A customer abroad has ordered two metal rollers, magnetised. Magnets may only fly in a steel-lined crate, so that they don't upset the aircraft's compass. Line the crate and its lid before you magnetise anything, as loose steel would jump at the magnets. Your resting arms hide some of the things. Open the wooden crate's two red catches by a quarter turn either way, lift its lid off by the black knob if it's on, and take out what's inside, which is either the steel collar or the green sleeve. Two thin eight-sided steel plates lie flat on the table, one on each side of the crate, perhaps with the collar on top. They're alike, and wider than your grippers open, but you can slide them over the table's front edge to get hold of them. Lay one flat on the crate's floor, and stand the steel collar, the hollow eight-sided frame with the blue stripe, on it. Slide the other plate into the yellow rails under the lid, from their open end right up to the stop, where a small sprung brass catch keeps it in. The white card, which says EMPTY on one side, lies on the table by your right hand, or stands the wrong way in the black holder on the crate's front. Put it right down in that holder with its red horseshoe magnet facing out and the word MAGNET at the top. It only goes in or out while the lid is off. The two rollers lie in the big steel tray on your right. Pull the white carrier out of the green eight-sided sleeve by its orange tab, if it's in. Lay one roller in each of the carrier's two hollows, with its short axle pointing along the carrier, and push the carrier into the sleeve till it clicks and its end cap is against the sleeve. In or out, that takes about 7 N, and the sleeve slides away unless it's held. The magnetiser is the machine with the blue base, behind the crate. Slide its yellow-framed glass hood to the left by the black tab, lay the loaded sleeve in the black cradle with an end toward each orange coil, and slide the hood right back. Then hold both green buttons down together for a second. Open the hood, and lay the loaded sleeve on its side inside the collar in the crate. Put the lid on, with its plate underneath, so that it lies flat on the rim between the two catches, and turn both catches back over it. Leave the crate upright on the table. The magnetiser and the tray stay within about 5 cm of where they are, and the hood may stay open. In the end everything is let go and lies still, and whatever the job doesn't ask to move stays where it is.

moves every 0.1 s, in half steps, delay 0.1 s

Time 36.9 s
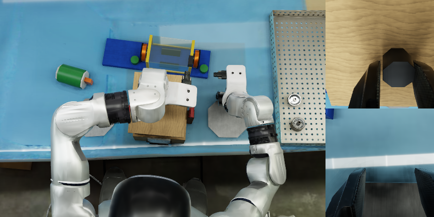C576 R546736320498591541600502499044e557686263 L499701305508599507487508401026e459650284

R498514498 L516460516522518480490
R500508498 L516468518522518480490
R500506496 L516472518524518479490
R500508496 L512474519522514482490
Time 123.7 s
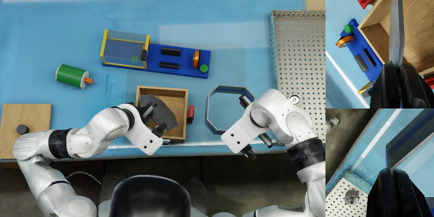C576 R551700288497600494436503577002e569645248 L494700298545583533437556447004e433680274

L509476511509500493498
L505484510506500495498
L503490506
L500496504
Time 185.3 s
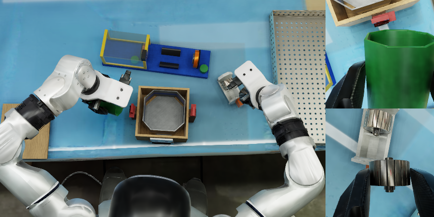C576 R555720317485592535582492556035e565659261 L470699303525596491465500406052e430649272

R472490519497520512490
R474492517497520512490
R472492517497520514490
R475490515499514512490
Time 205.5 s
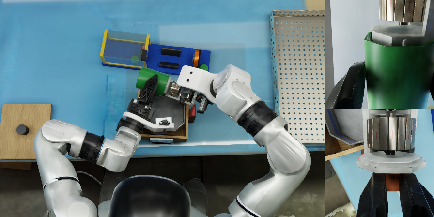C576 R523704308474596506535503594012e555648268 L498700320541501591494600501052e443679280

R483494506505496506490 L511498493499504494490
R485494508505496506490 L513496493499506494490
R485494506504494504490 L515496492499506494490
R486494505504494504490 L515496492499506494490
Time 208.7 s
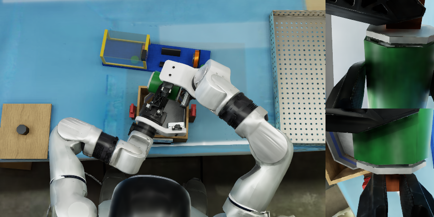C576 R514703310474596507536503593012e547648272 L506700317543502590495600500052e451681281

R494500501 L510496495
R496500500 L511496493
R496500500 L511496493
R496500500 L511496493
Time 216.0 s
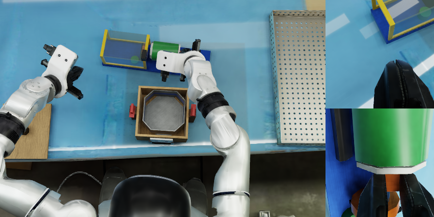C576 R515725347485579559512442581012e534671278 L450706330538572559584501445000e421653262

R506518499
R506522497
R506520497
R508518497
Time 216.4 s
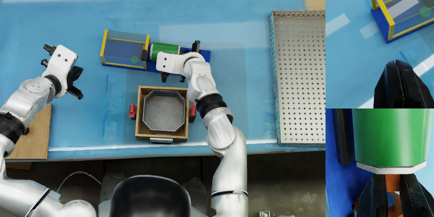C576 R515727347485579559512442581012e532673278 L450706330538572559584501445000e421653262

R506520497
R504518498
R506512497
R508508497
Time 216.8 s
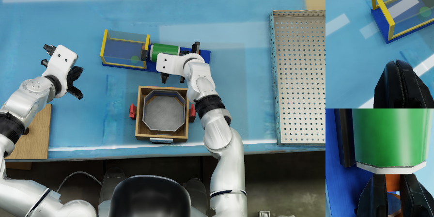C576 R515729347485579559512442580012e531675278 L450706330538572559584501445000e421653262

R506510495
R506510495
R506510495
R504506496
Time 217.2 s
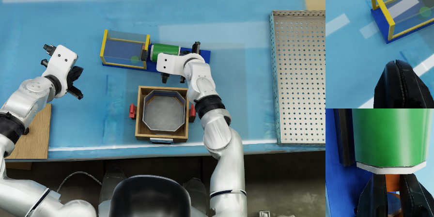C576 R516729347486579559512442580012e531675278 L450706330538572559584501445000e421653262

R504504498
R502504498
hold
hold
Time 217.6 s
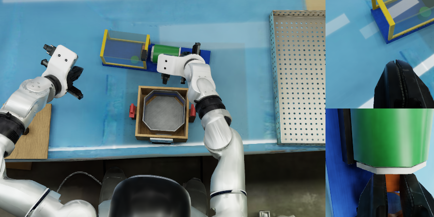C576 R516730347486580559511442581012e531675278 L450706330538572559584501445000e421653262

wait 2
R500500500500500500514
R500500500500500500513
R500500500500500500509
hold
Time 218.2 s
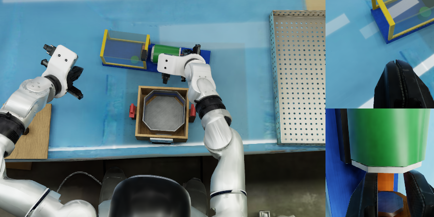C576 R516730347486579559512442580023e531675278 L450706330538572559584501445000e421653262

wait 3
R500500498
R501472494
R501444490
R496428484500502502500
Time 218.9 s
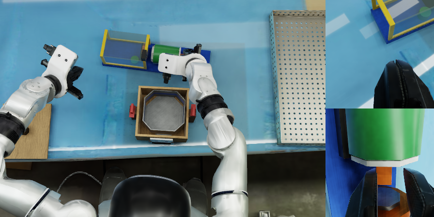C576 R518727347487579559511442580023e534673278 L450706330538572559584501445000e421653262

R486428483501502506500
R474438485502510518507
R464450486503518526507
R458458486504526534509
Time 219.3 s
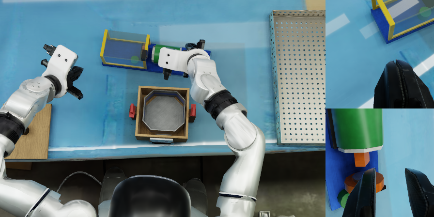C576 R516715344486578561520442579029e540663278 L450706330538572559584501445000e421653262

R459458488506528536506
R461464490506528538500
R459472490506528538500
R461482490504530538500
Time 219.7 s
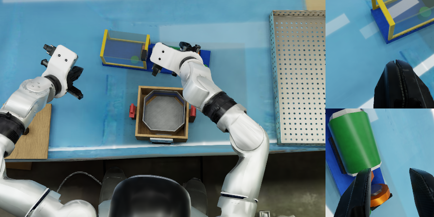C576 R510710343482572567545446571034e542663277 L450706330538572559584501445000e421653262

R459484490506530538500
R455484489506528538500
R455482489506526538500
R457480488506526540500
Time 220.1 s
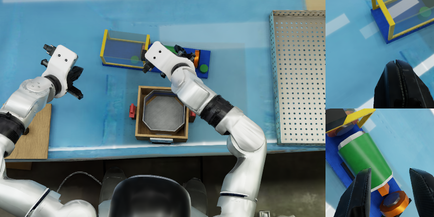C576 R505709341482567572565453560034e542667277 L450706330538572559584501445000e421653262

R457478490508528539500e490546497
R455478491508528539500e485550495
R457474492508528539500
R461474494510528539500
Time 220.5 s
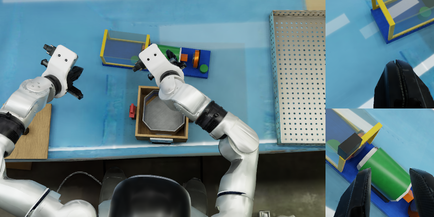C576 R498709339483561578584468544034e539676276 L450706330538572559584501445000e421653262

R461478492510528539500
R463486494510526537500
R467492495508524533500
R474492497507520529500
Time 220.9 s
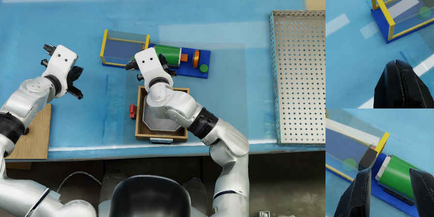C576 R492709338485555582595484528034e536683274 L450706330538572559584501445000e421653262

R480492498506516523500
R486494499506514519500
R484496498506512517500
R484498498506512517500
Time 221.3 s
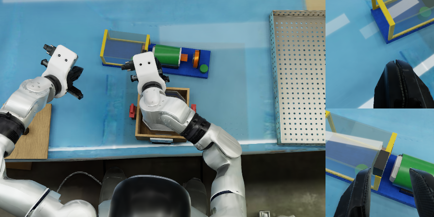C576 R489710337487552585598493519034e533687273 L450706330538572559584501445000e421653262

R486498497506512517500
R488496499505508514500
R492492501505504508500
R496490500503502506500
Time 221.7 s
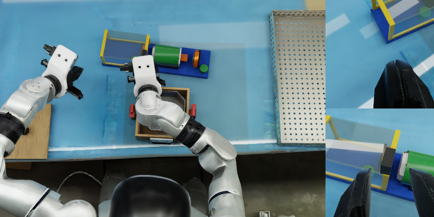C576 R488711337489549586599499514034e531689272 L450706330538572559584501445000e421653262

R496492498
R494492499
R492492499
R492492497
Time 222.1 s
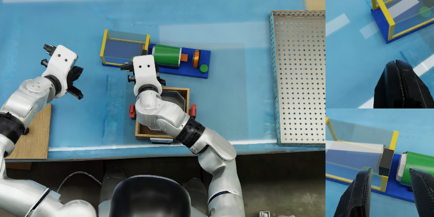C576 R488711337489549586599500513034e531690272 L450706330538572559584501445000e421653262

R496494498
R498496498
hold
hold
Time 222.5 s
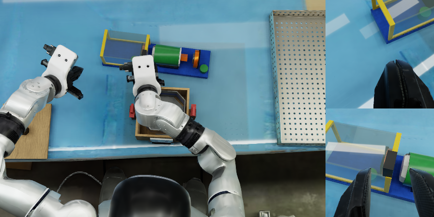C576 R487710337488548587599501513034e531690271 L450706330538572559584501445000e421653262

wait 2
R499510510
R498520520
R499528528
R497526530
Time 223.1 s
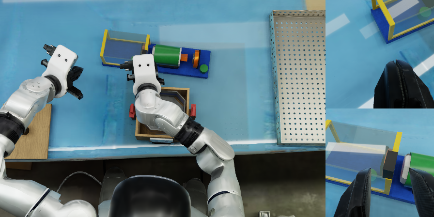C576 R487712339488549587599502513034e529690271 L450706330538572559584501445000e421653262

R497526530
R499526530
R502516520
R503508512
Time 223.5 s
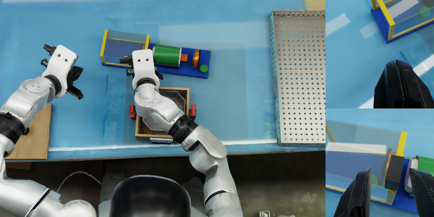C576 R486717343488549586599502513034e526689272 L450706330538572559584501445000e421653262

R500502504502498498484
R502498504502498496484
R528498497502502498491
R556498494502506498500
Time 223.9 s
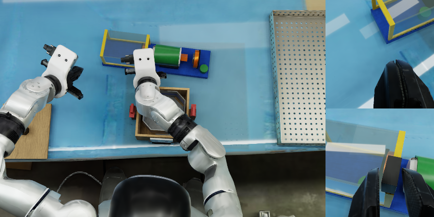C576 R487718344488549587599502512020e526689272 L450706330538572559584501445000e421653262

R573496488502510500500 L502502500
R581498489500512498500
R553498492500510500500
R553498492498510500500 L530510513
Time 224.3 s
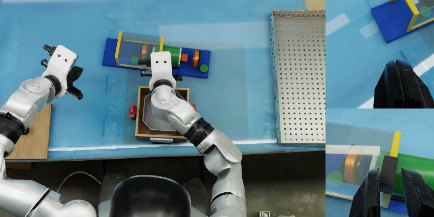C576 R499718342493548588600500508019e535691270 L450706329538572559584501445000e422653263

R568498493498512500500 L557518524
R556498494500510500500 L544512521
R558498494500510500500 L539510524
R566498493500510502500 L549514529
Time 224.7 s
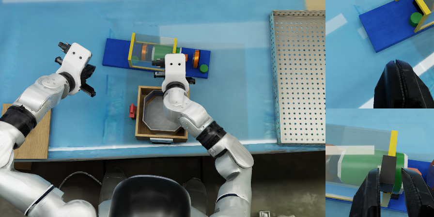C576 R508717341497548588600500503019e542692268 L458709333537572558583501445000e425655268

R558498496500510500500 L545512523e519526528
R540498498500508500500 L541510526e521530526
R526500499498506500500 L545506529
R526500499 L545500527
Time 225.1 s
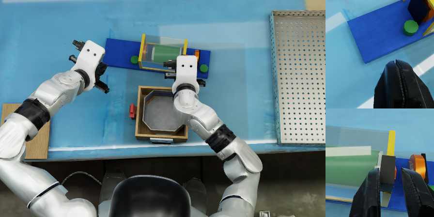C576 R515717340500548588600500500019e546693266 L467713336538572557583499445000e428659272

R526500499 L531506523
R526500499500506500500e507508491 L526510519
R526500499500506500500e505508491 L528512517
R522498502 L518506514
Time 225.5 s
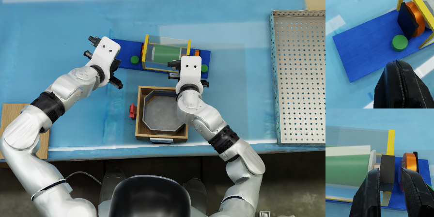C576 R517717340501549587600501498019e547693265 L473716339538572558583501444000e433662277

R520498500 L515504512e511522507
R520500500 L513504511e509524505
R522500500 L513502511
R520500500500506500500 L513496513
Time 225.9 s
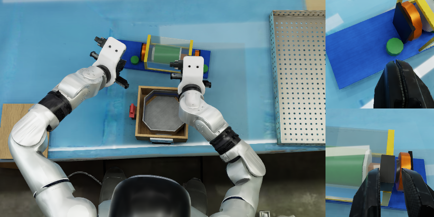C576 R518717340501549587600501498019e548693264 L477718340539572557584499445000e435666278

R520500500500506500500 L513502509
R522500500500506500500 L513504509
R520500502 L509502507
R516500502 L505498506
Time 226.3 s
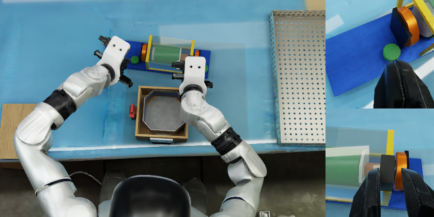C576 R520717339502548587600501497019e548694264 L479719341538572558584499445000e437667279

R516500502 L500496504
R516500502 L502496504
R516500502 L502496504
R516500502 L502496504
R516500500 L502496502
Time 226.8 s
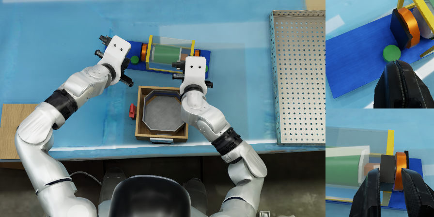C576 R520717339501548587600502498019e548694264 L479719341538572558584500445000e437667280

R514500501 L502496502
R514500501 L502496502
R514500501 L502496502
R514500501
R514500501
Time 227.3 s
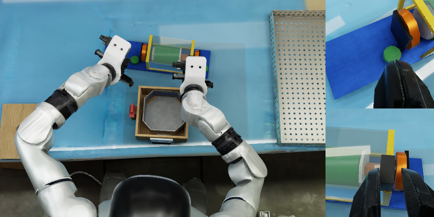C576 R520717339501549587600502498019e549693264 L479719341538572558584500445000e438667280

R514500501
R514500501
R506470485500502498500
R499438468498498500500
R507412471492488497486
R514400484485478495486
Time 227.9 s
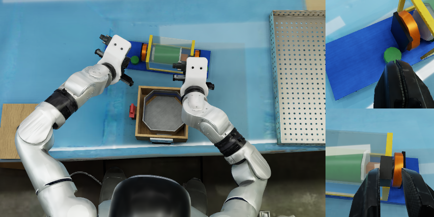C576 R523709337503549587600500496010e552690264 L479719342538572559584500445000e438667280

R503440490476464499489
R503484488470460499500
R513520491468460497500
R517530492467460495500
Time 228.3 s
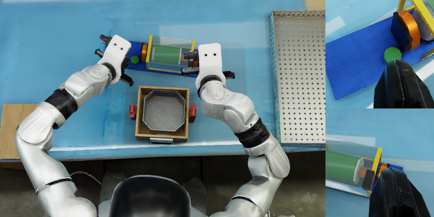C576 R525700336490559580599498514000e557680266 L479719342538572559584500445000e438667280

R521548494469462493500
R525560493469466493500
R519564494477476494500
R515556494483484496500
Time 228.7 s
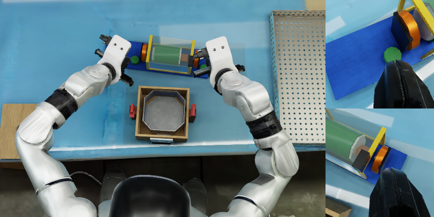C576 R529707335475572565594500535000e559673267 L479719342538572559584500445000e438667280

R508544497492488499500
R504538498494490499500
R498530500494492499500
R498526498494494499500
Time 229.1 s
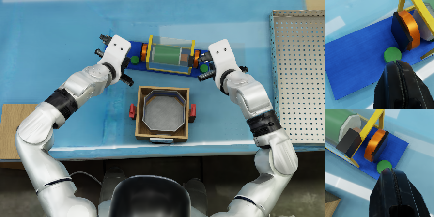C576 R532715335473576559591501541000e558674268 L479719342538572559584500445000e438667280

R498522498494496501500
R496516500498494502500
R498520498496494500500
R498520498496494500500
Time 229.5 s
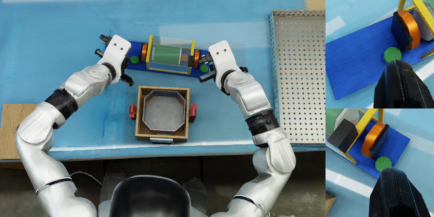C576 R532717335472577558590501543000e558674268 L479719342538572559584500445000e438667280

R496516496
R494508499
R494506497
R494506497
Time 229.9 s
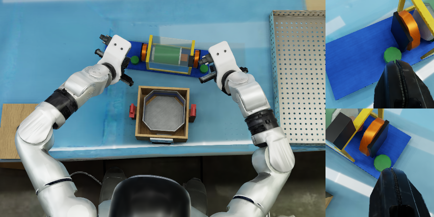C576 R533719335471577557590501544000e557674268 L479719342538572559584500445000e438667280

R494504497
R494504497
R496504498
hold
hold
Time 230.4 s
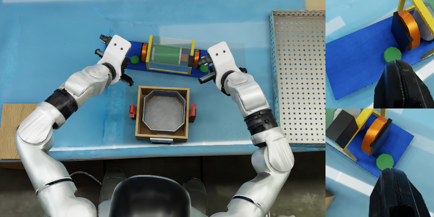C576 R532720335470578556590502544000e557675268 L479719342538572559584500445000e438667280

hold
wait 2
R495512507 L505514506
R491526511 L509530511
R492536515 L512540515
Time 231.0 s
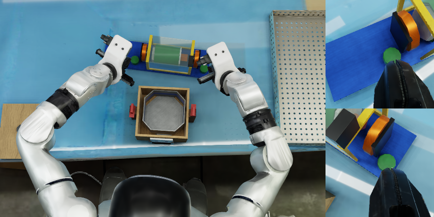C576 R531721335470577556589503545000e556675269 L480720342538572558583500445000e439668280

R497540514 L506542515500500502500
R501530508 L499528512
R504526504 L495524507
R504526500 L492526503
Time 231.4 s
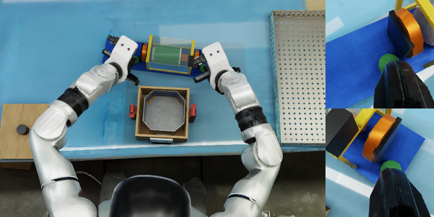C576 R530726338470577556589502545000e552678270 L482726345538572559583501444000e443672282

R502520500 L496522500
R504518500 L496520500
R504520498 L496520498
R502522498 L498522496
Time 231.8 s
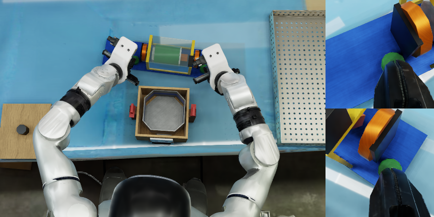C576 R530729338470577556590502544000e551679271 L482728345538571559583501444000e444673282

R502520498 L496522498
R504524496 L496524496
R503526492 L495528494
R503524492 L493524493
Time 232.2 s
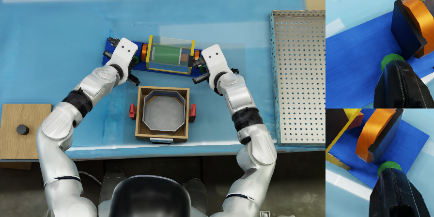C576 R529731339469576558589502545000e550680271 L483730346539570560583501445000e446675282

R505520491 L493522493
R505520489494500497500 L493520491
R505520487494500497500 L493520489
R505520485494500497500 L493520489494500503500
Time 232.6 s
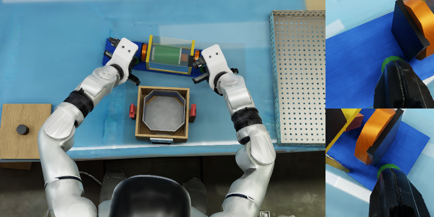C576 R529731339469575558589502545000e550680271 L483730346539570560583501444000e446676282

R505520485494500497500 L493520489494500503500
R505520485494500497500 L493520489494500503500
R505520485492500497500 L493518489494500503500
R505520485492500497500 L493518489494500503500
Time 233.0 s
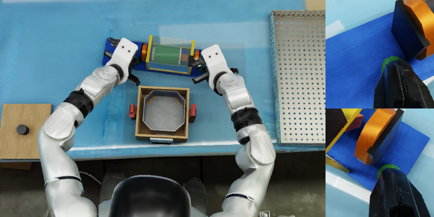C576 R529731339469575558589502545000e550680271 L483731346540569560583501444000e446676282

R505520485492500497500 L493518489494500505500
R505518487494500499500 L493518491494500505500
R505518487494500499500 L493518489494500503500
R505518487494500499500 L493516491
